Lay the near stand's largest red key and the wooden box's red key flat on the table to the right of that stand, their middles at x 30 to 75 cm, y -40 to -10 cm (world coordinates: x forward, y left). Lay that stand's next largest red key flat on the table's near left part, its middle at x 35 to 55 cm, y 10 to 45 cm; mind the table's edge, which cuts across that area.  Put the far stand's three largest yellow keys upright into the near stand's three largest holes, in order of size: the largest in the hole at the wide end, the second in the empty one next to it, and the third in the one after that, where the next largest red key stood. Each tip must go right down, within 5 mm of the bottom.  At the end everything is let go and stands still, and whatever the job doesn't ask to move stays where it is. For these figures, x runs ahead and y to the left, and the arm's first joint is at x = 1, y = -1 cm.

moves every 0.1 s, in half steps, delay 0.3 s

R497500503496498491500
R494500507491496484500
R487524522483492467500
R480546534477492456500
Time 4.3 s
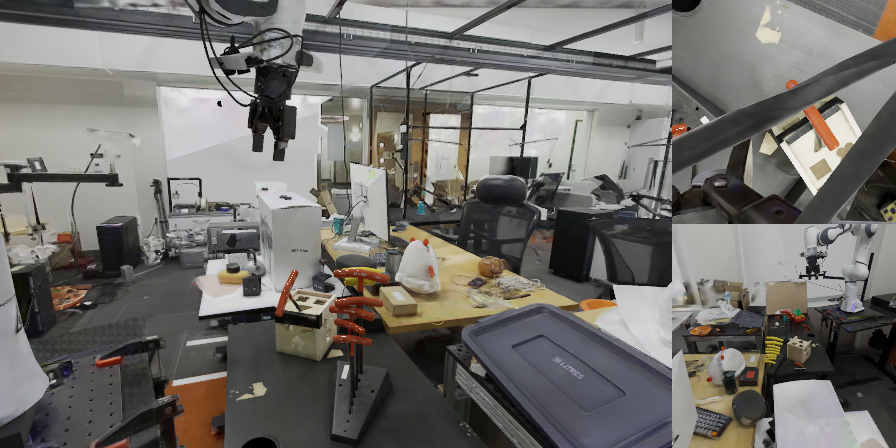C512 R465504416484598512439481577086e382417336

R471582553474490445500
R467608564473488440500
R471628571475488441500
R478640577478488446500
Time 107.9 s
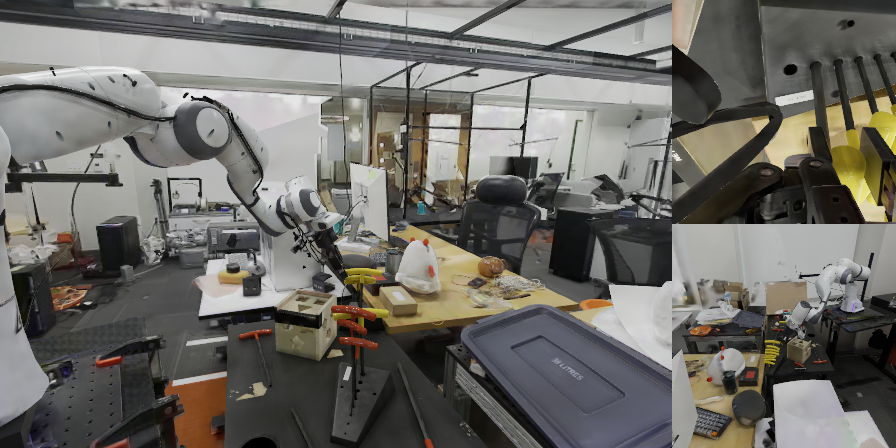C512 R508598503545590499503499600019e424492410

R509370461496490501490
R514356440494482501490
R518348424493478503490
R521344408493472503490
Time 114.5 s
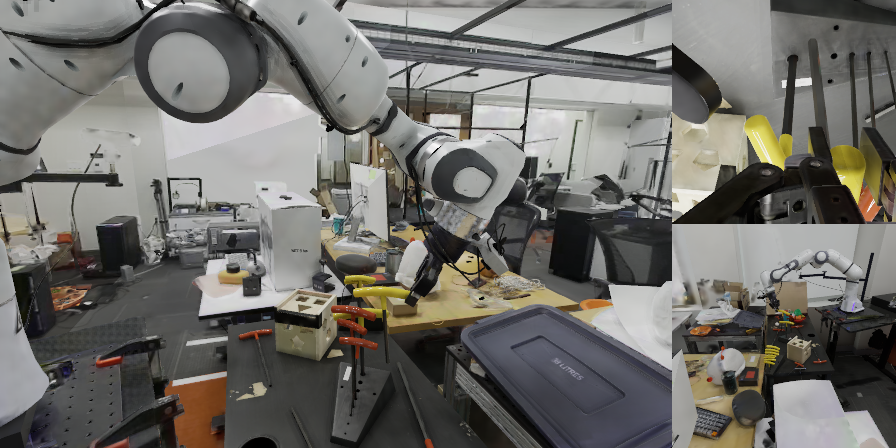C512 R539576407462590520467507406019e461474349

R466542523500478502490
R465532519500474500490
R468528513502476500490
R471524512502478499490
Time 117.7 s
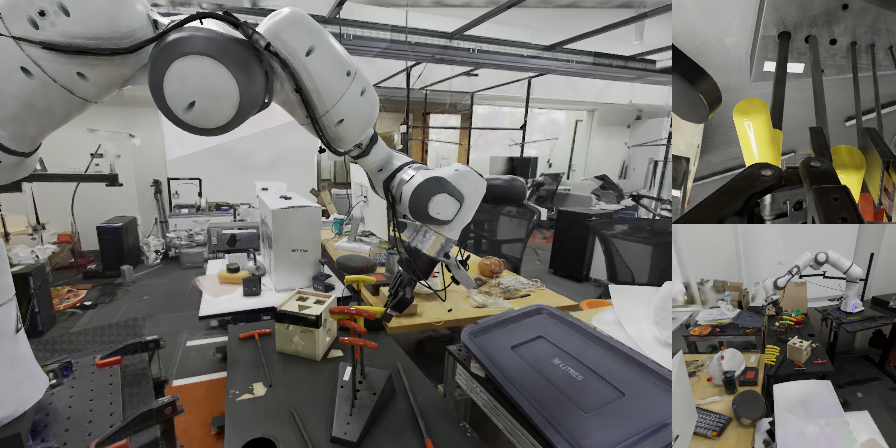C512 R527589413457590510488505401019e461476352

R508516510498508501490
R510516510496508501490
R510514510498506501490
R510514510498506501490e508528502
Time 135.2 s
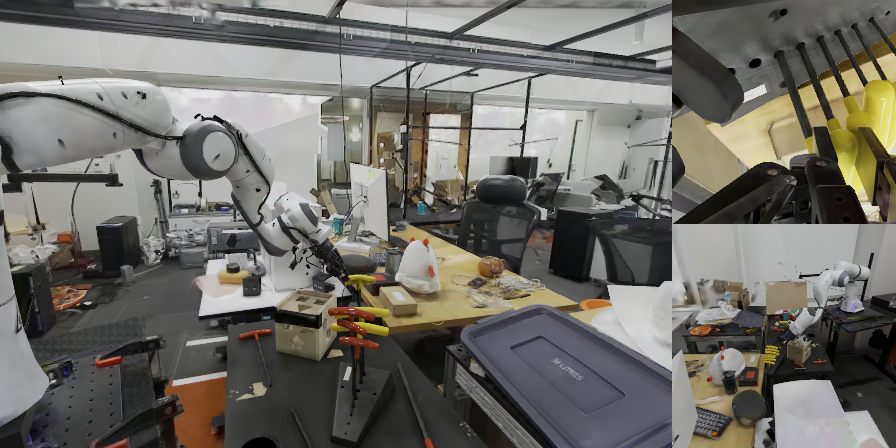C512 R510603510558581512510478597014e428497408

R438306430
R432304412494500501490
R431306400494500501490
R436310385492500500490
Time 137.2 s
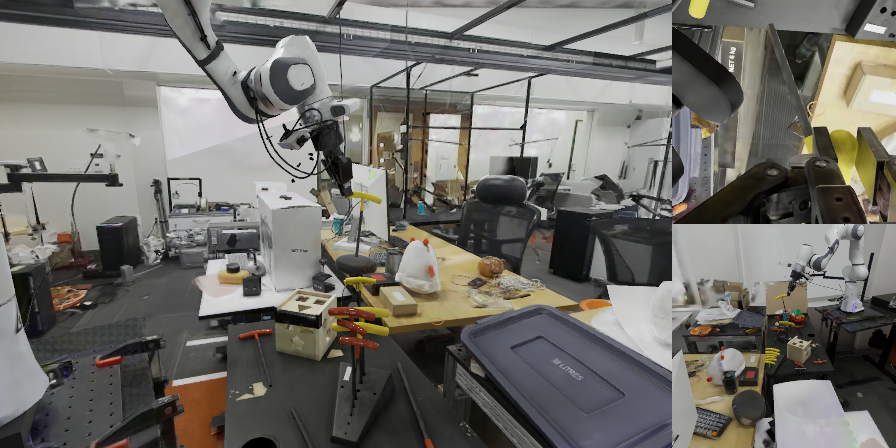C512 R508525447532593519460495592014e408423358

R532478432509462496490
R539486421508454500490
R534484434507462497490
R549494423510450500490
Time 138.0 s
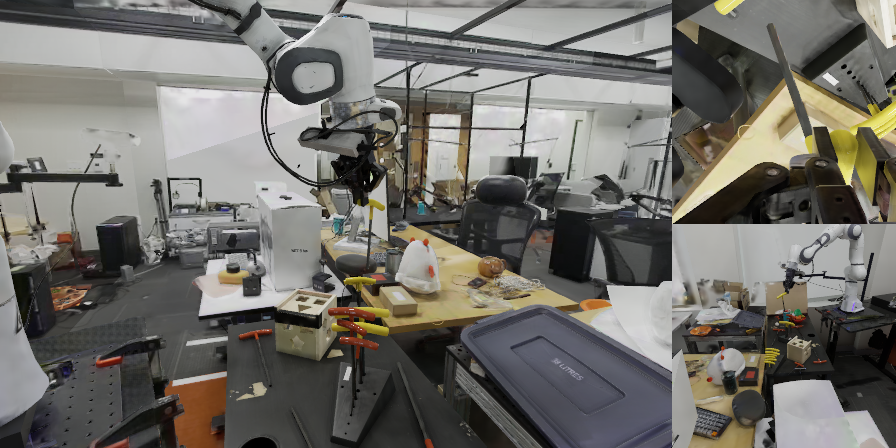C512 R515527427509592537422484560014e412423353

R603576411519420498490
R600592425519420496490
R596602430517418496490
R588616438514420493490
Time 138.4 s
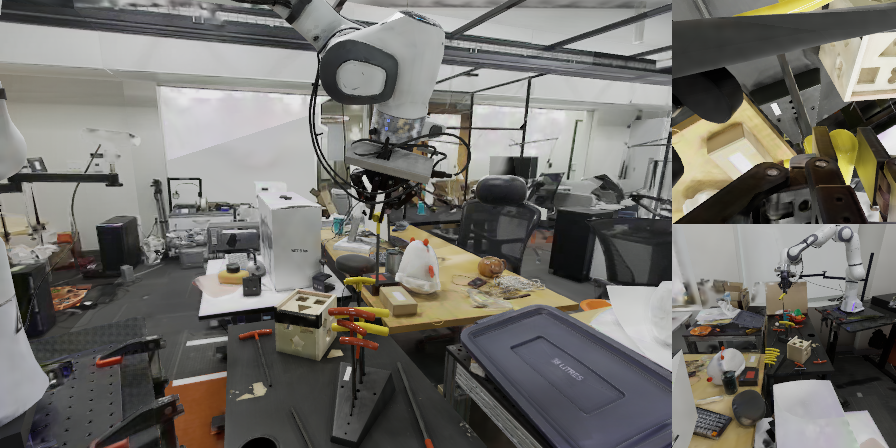C512 R522535411487588545405476519014e425429350

R583628441512420491490
R572630455509430490490
R561626465504440491490
R551608475498454491490
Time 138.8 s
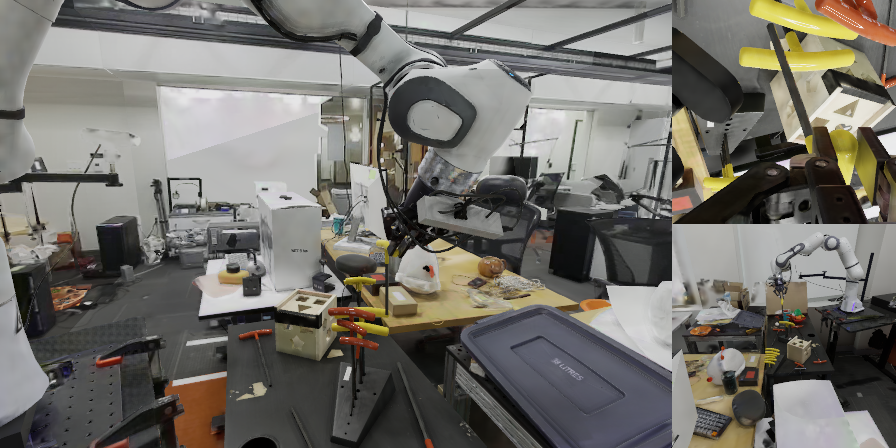C512 R529548402469583547405476479014e443443348

R546590480496464491490
R541562481494474490490
R539542480492482490490
R537520480490490491490
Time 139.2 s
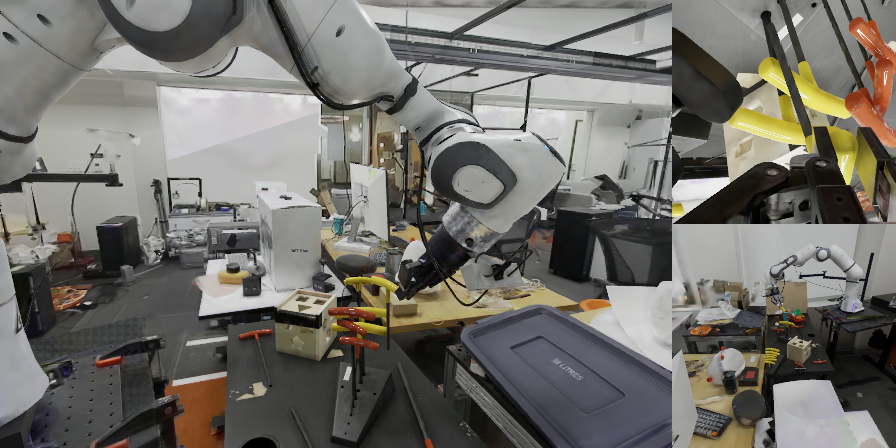C512 R533571398454579540419482444014e458465348

R533504481490496491490
R531494481488498491490
R527492480488500491490e499500514
R525492479487500493490
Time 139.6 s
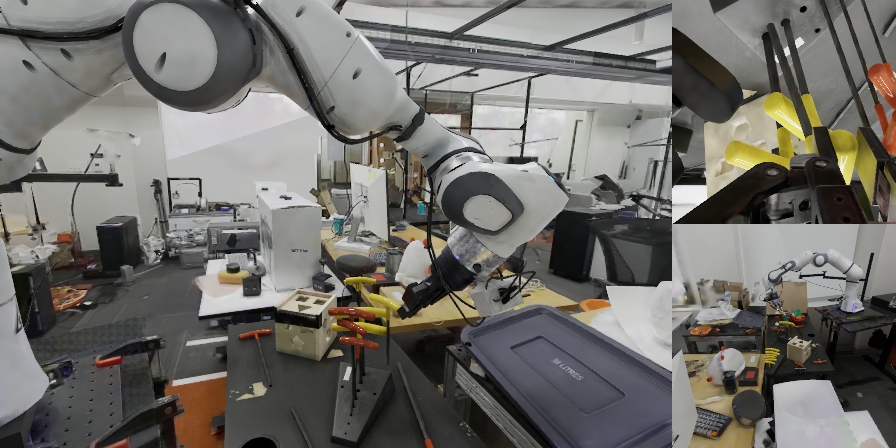C512 R534579398451579537425484436014e462475348

R523494481487500493490
R520494484489500495490
R513496487491502496490
R506500491492502498490
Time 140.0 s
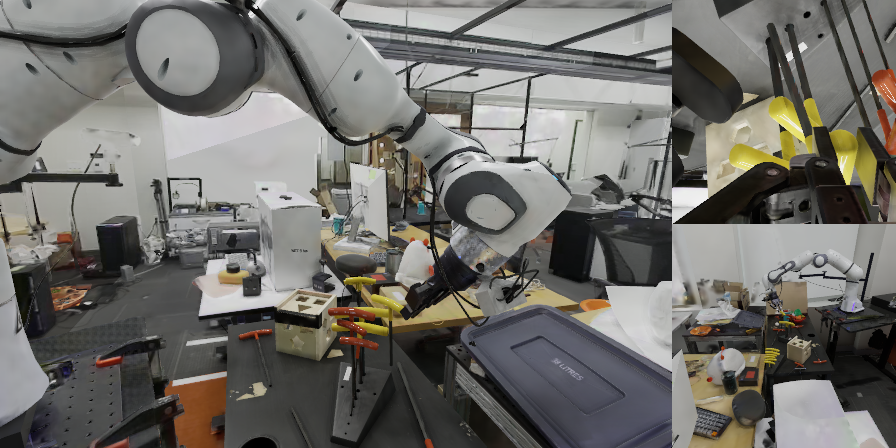C512 R535579398452579537425485435014e462476349

R501502494494504501490
hold
hold
hold
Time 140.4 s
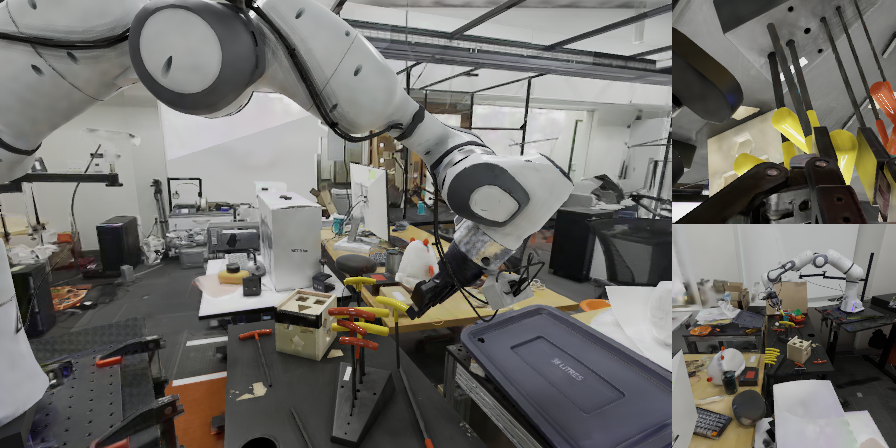C512 R538578396454582533425484435014e462476350

hold
hold
R495504503500492498490
R492508506501486496490
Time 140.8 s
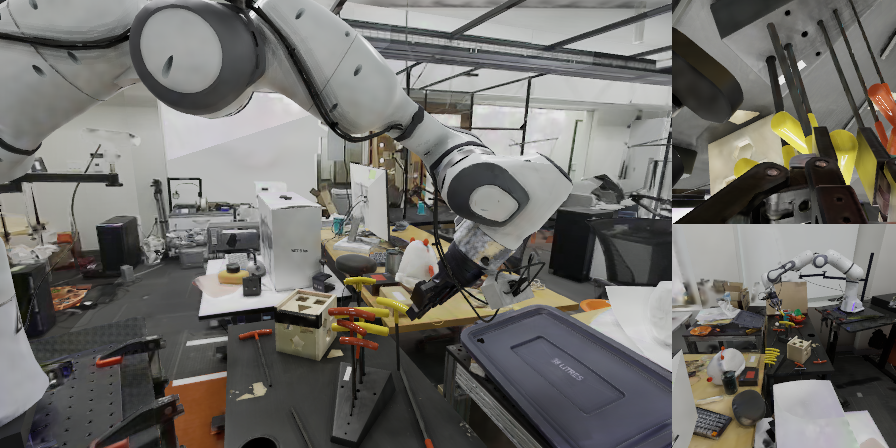C512 R538579396454582533425483437014e462476351

R485516513499476496490
R481522518499468494490
R477526519499464494490
R477530519499462494490
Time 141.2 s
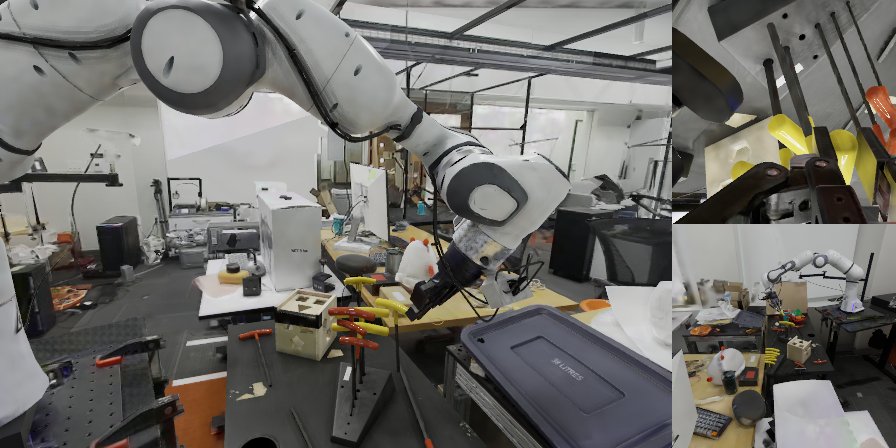C512 R538579396453583530426482435014e462476351

R468540523503460497490
R459548525504460501490
R455550525505462503490
R456548523505464505490
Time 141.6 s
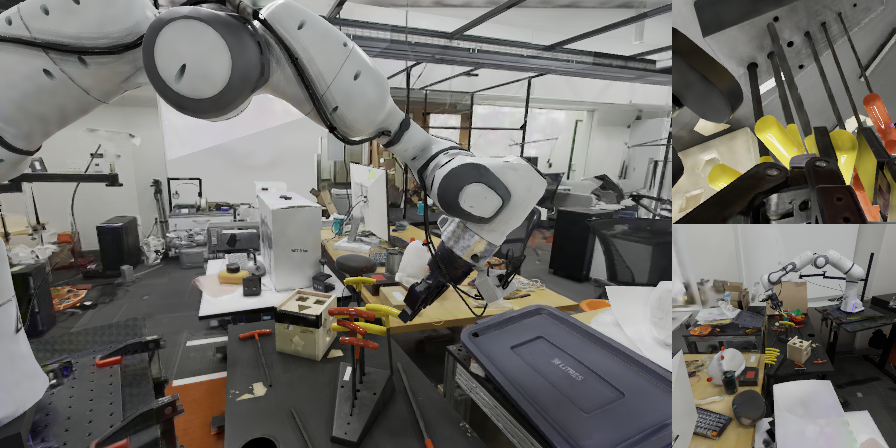C512 R534582399452585521437482425014e461477355

R463538518505466505490
R470528516505466505490
R476520513505470505490
R481518512507474506490
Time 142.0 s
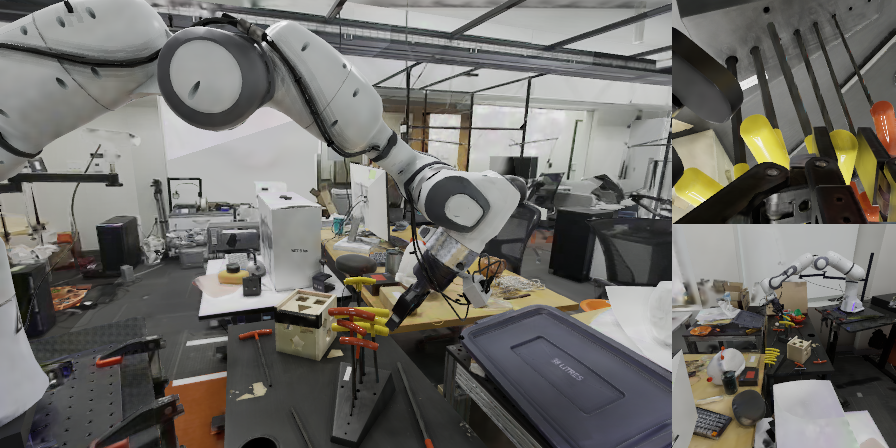C512 R528589402448585511451481415014e461480360

R481522510507480506490
R482528508507486504490
R488522506507492504490
R493516504507494504490
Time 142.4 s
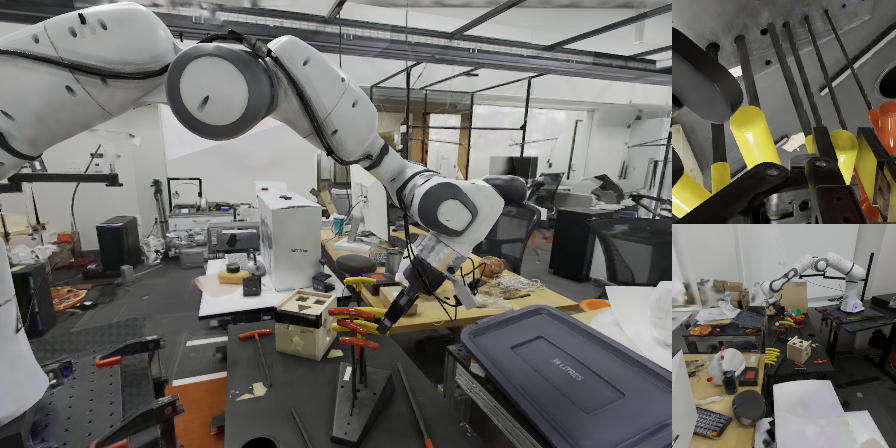C512 R524591404446584504461479410014e460482362

R497510505508494502490
R499506506508494502490
R501504506508494500490
R501504506508494500490
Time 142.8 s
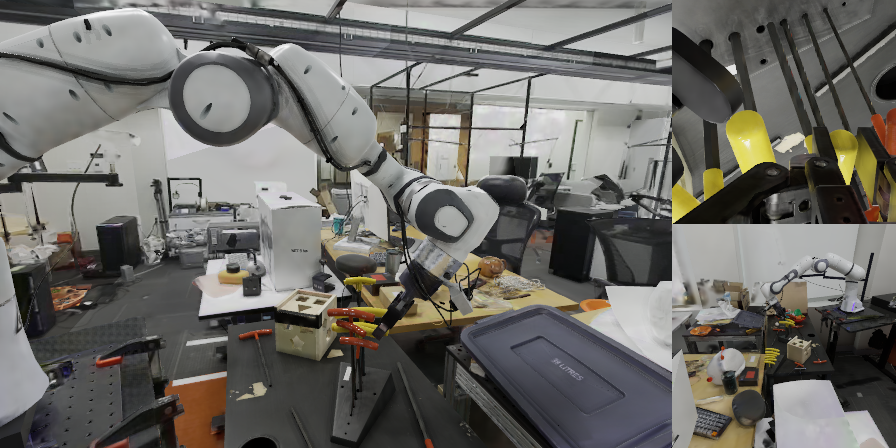C512 R522594404444583502465479409014e460484363

R501504506506496501490
R501504504
R501504502
hold
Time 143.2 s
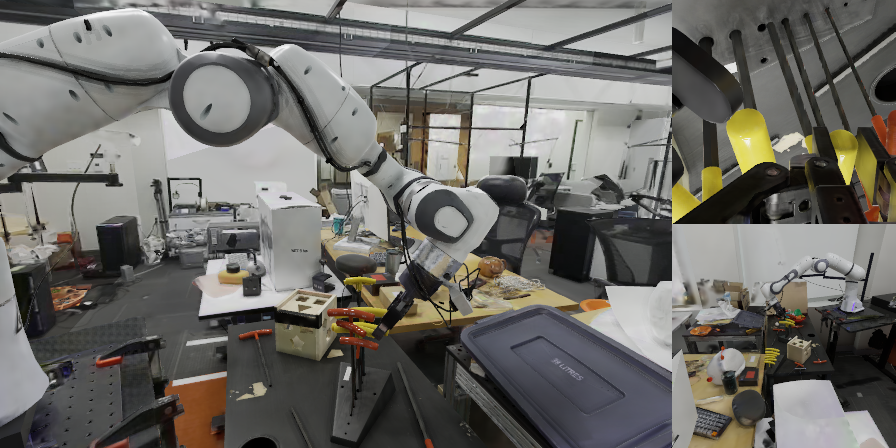C512 R522594404444583502466480408014e461484363

hold
hold
R498496500
R498496501
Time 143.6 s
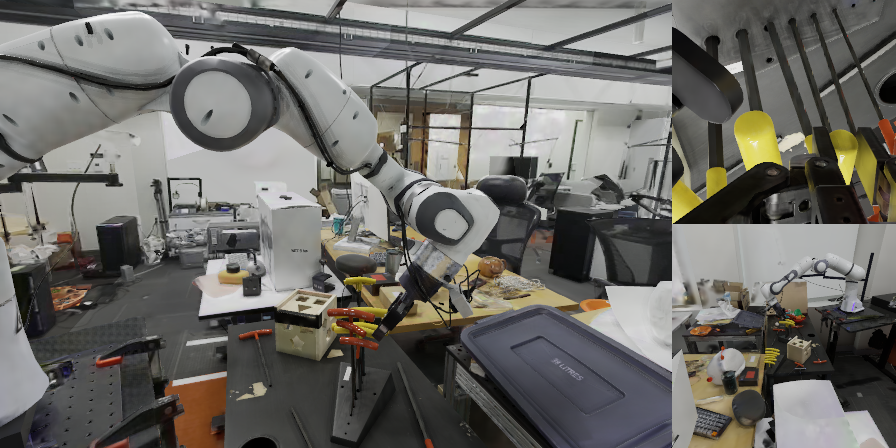C512 R522595405444583504467482407014e461485363

R498498501
R498498500
hold
hold
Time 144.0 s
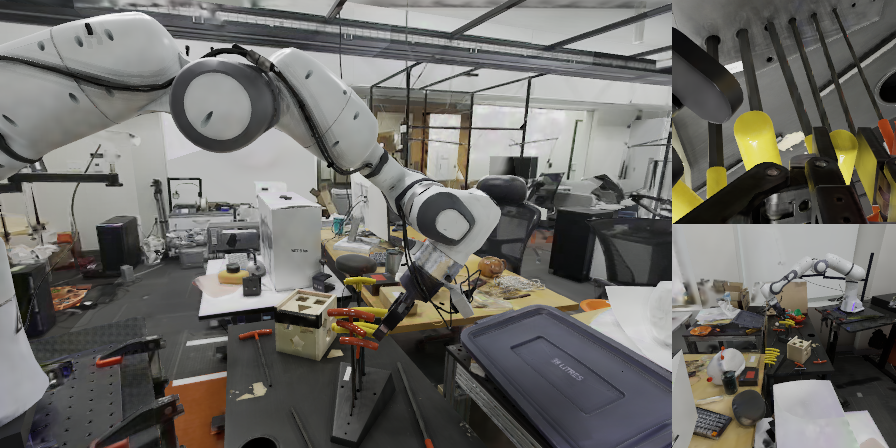C512 R522595405443582504467482407014e461486363

R498500501
R500502502500498500490
R498502501
R497504503
R497506503
R497508503
R497508503
R497508503
R499508504
R499508506
R501510506
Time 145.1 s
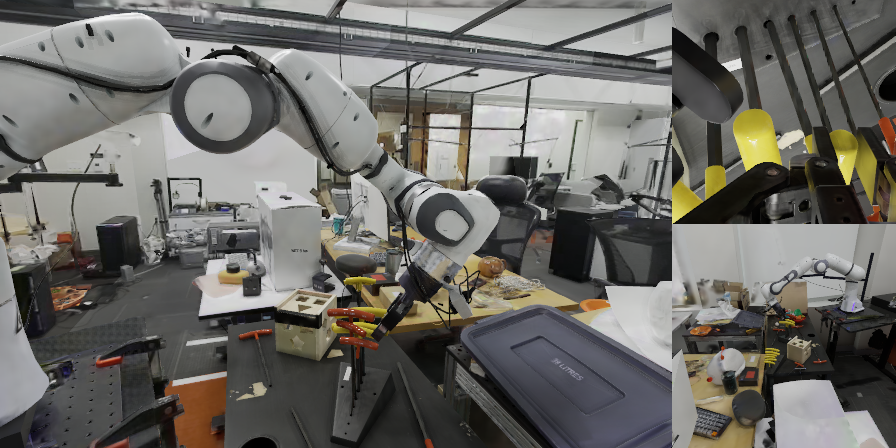C512 R521595405443582504468481407014e461486363

R500510508
R503510507
R504510507
R504510507
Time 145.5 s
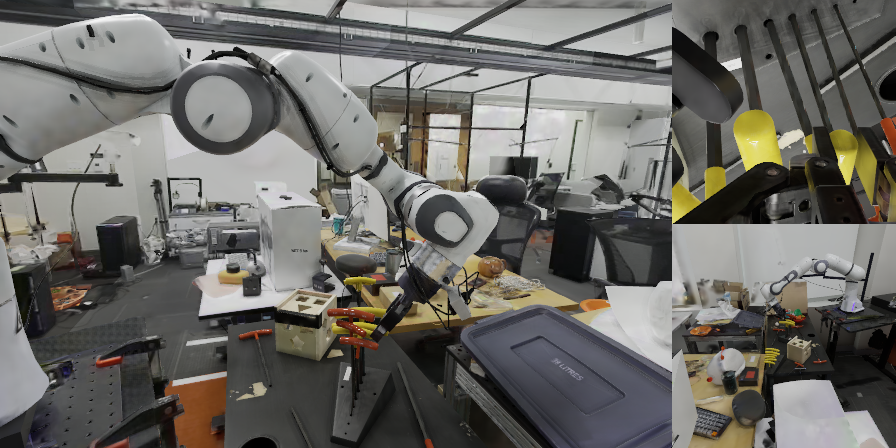C512 R521596405443582503468481407014e461486363

R503510507
R503510507
R503508507
R503508507
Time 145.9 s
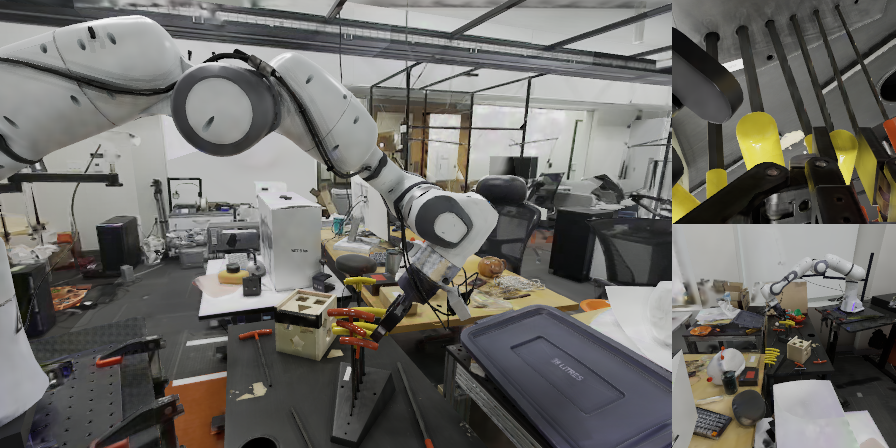C512 R521596405443582503468481407014e461487363

R503508507
R503506505
R503506505
R503504503
R505502503
R505502503
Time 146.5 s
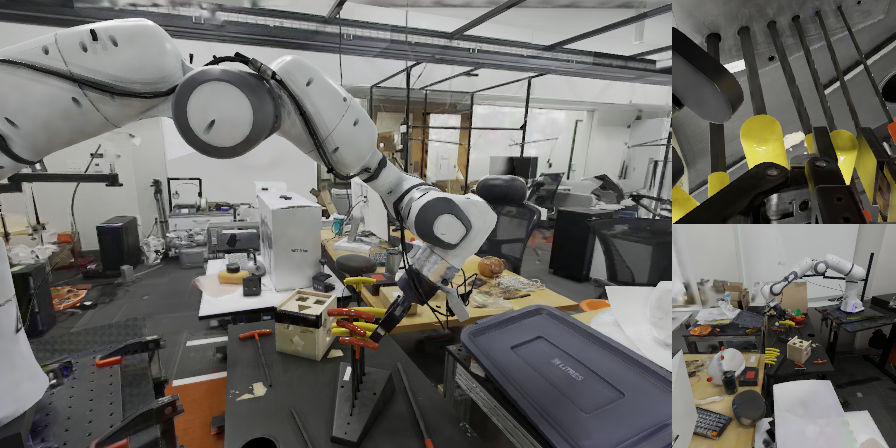C512 R520597406443582503468481407014e461487364

R505502503
R503502503
R504502501
hold
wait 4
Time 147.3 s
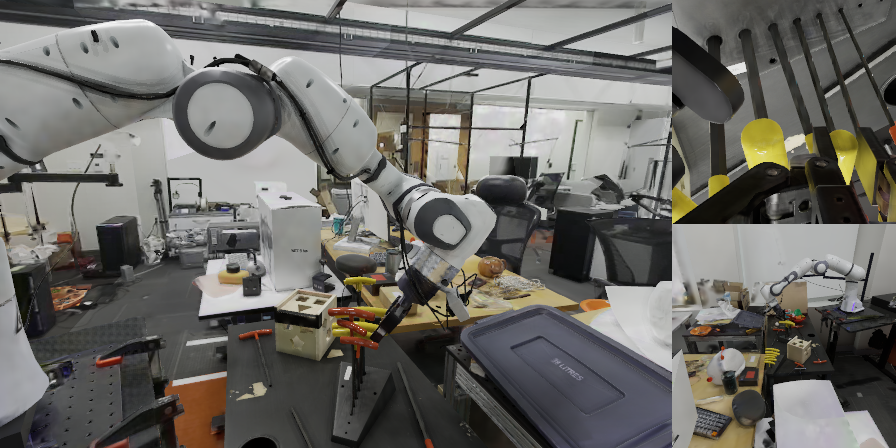C512 R521598406443582503468481407014e461488364

R501512502498500501490
R501524502
R501526502497504503490
R500524500497508503490
R496522499497510505490
R492522498499512506490
R488522497498514508490
R488522497498516508490
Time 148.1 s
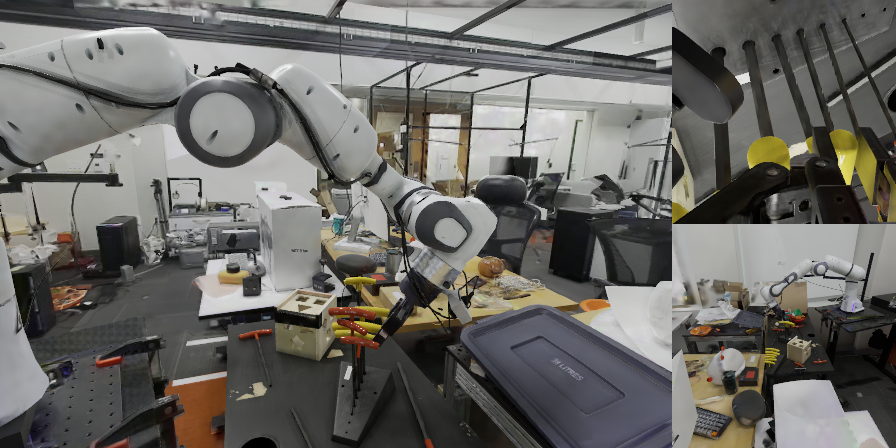C512 R522599406444583503467481407014e461490364

R489522495500516508490
R489522495501516506490
R489522495501516506490
R487522495501516506490
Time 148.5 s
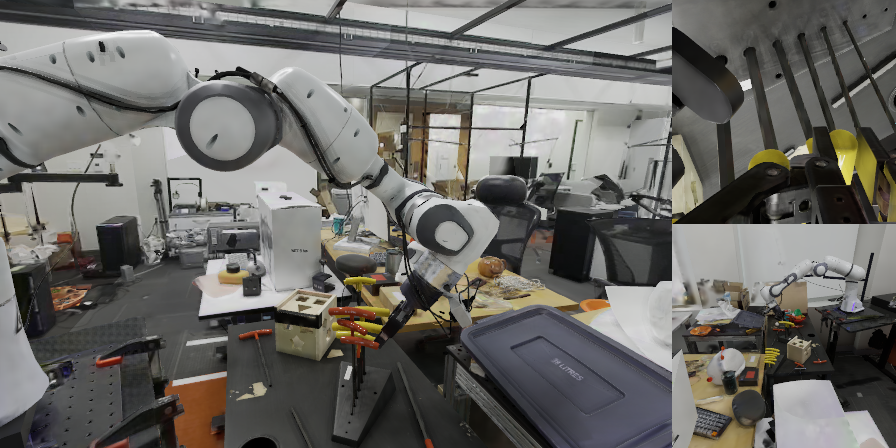C512 R523600406444582505463480409014e461491364

R487524495501516506490
R487524495501516506490
R484522496501512506490
R484518496501510504490
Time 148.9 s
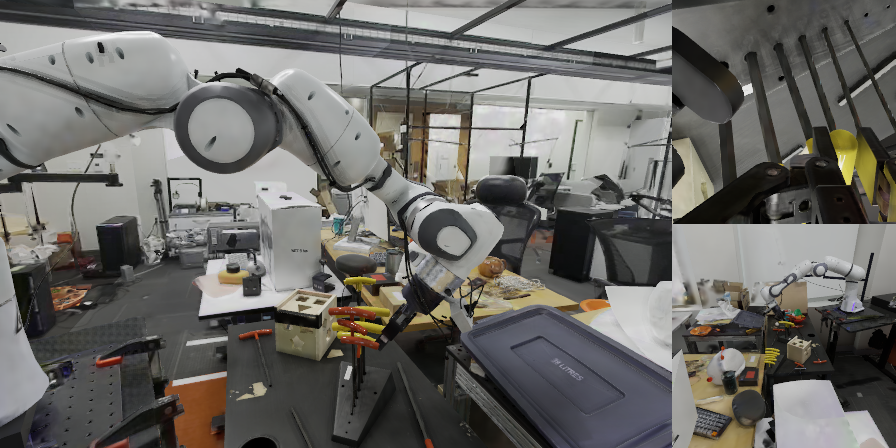C512 R523601406443582508459480411014e462492363

R484518498499506504490
R484516498499506504490
R484516498499506504490
R484514498
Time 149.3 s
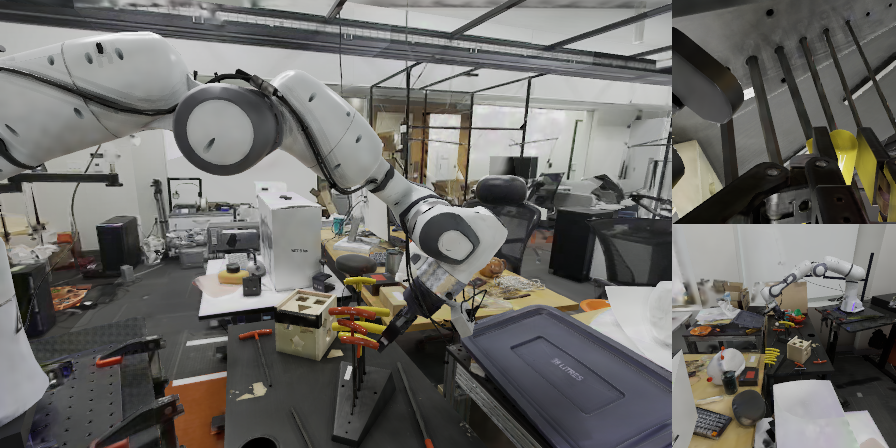C512 R523602405443581510456480413014e462492362

R486508497
R490502498
R490502498
R490502500
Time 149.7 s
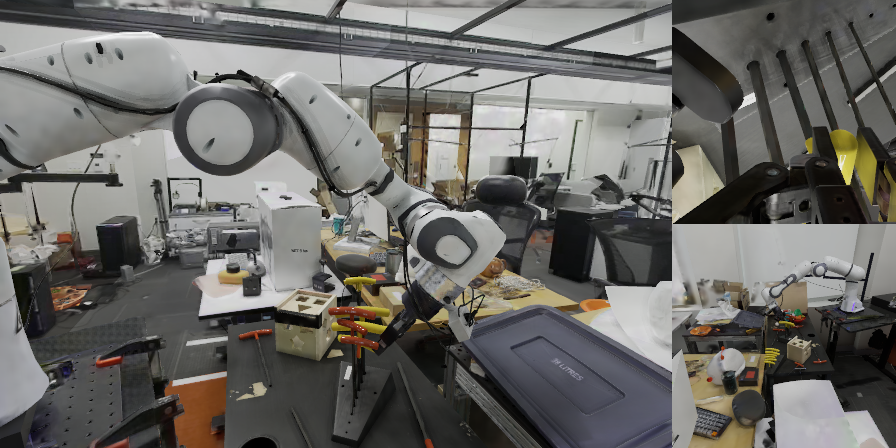C512 R522604405443581511454479414014e462492362

R490500500
R490500500
R490500500
R490500500
R490500500
R490500500
R490500500
R490500500500498502514
R490500500500498502507
R490500500500498502507
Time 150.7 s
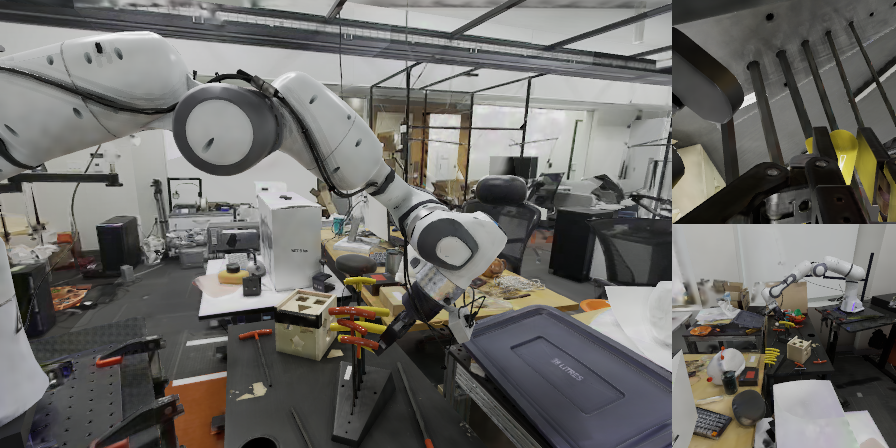C512 R522604405443581512453479414014e462493361

R494496501
R502488500
R506484501
R506484501
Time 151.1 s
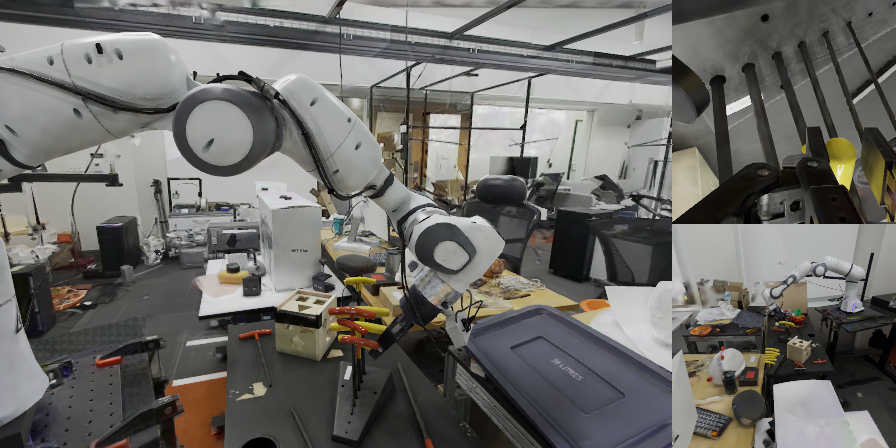C512 R521606405442580511453478414021e462493362

R506484499
R505486497
R503490497
R499496496
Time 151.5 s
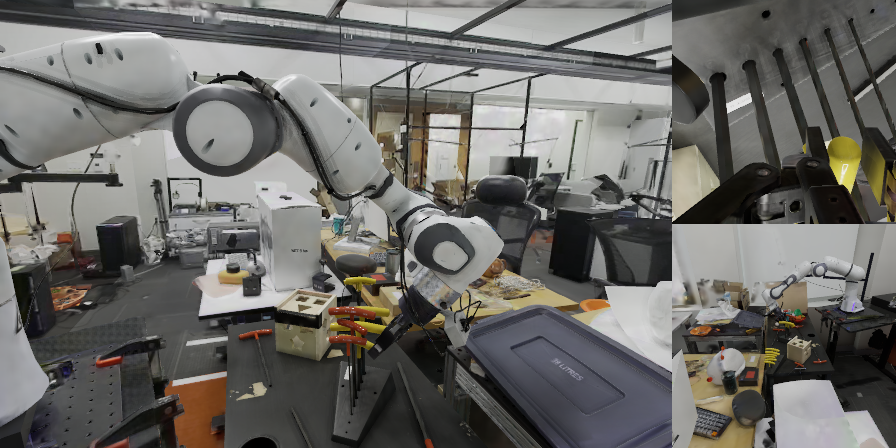C512 R520606406442580512454479414021e462493362

R497500493
R496502493
R495502495
R497500497
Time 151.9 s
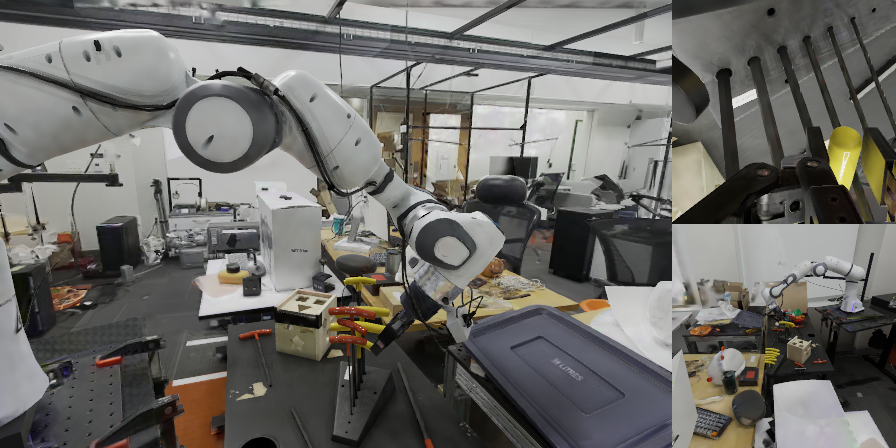C512 R522604406443581512453479414021e462492362

hold
hold
hold
hold
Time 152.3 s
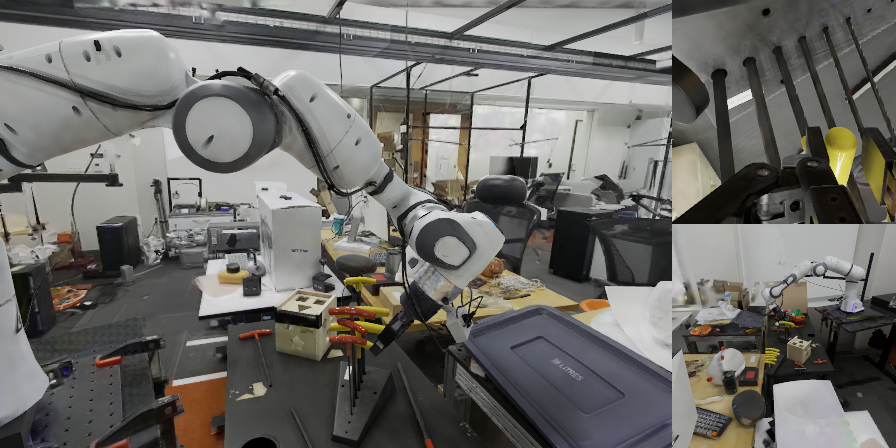C512 R521604405442581511454479414021e462492362

R513488499499500498500
R523472497497500495500
R539450493496498491500
R549430491493498486500
R558410489490496481505
R563394486487496478505
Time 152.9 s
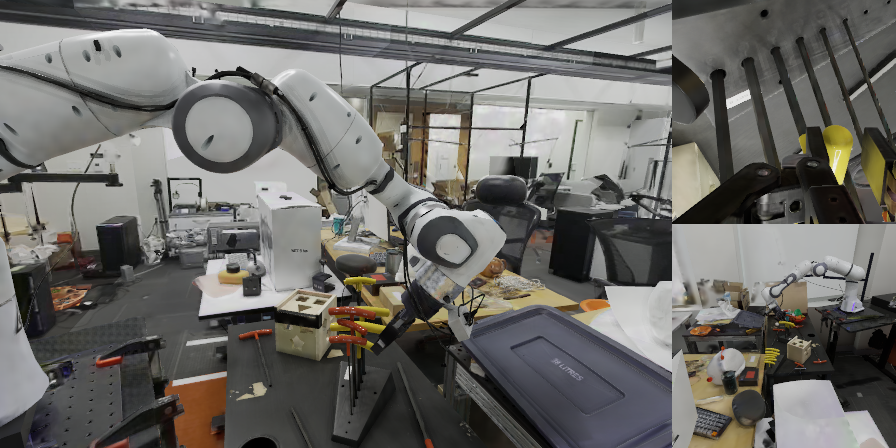C512 R522603405443581510454479414021e462491361

R559388485485496478532
R555386486483498478529
R543400490482498479540
R535414492484498482539
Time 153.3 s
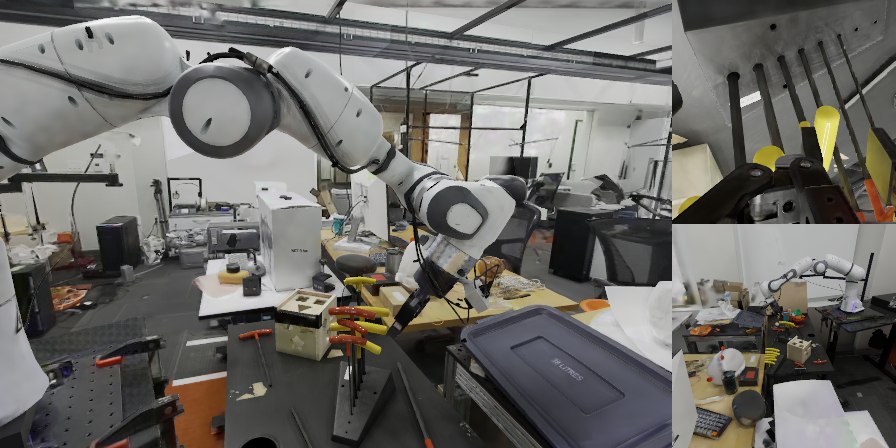C512 R531591403450586507455481413027e461486361

R522436493487500487540
R516454493488500489531
R507476496491502494522
R501490496493502496513
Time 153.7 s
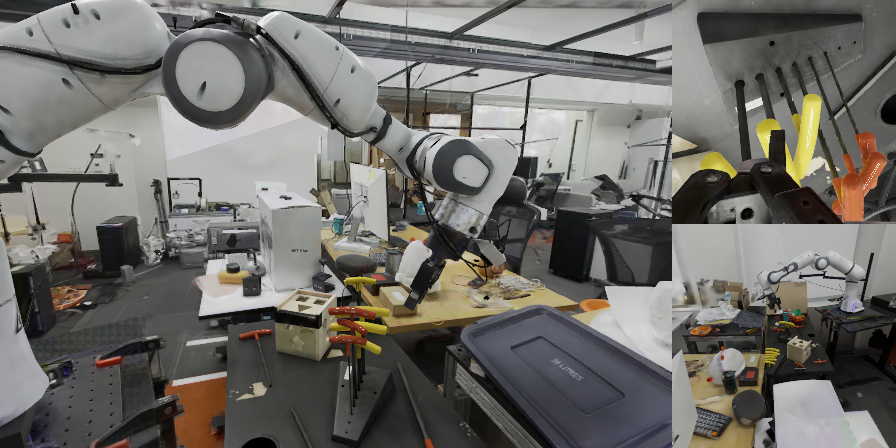C512 R539575402459591501455481413060e460479362

R497496497492504498500
R497498497494504499500
R496498499494504499500
R496498499494502499500
